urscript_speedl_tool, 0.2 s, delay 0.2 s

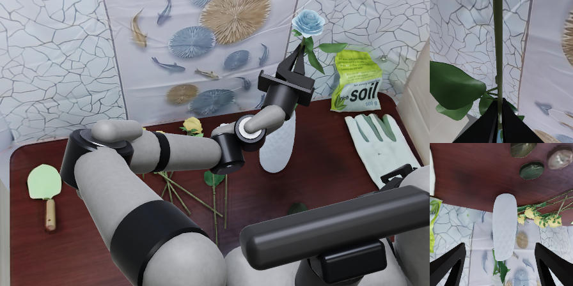R 320 946 511, -45 72 53, -76 0 -65, 69. L 161 742 698, 38 -27 89, -92 -6 38, 4. Camera 1138, 0 83 55, 100 0 0

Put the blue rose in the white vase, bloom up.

speedl(in_tool([0.000, 0.000, 0.000, 0.00, 0.00, 0.00]), a=5) # right
rq_move(57) # right
speedl(in_tool([0.112, -0.006, -0.036, -0.02, -0.06, -0.01]), a=5) # left
rq_move(255) # left
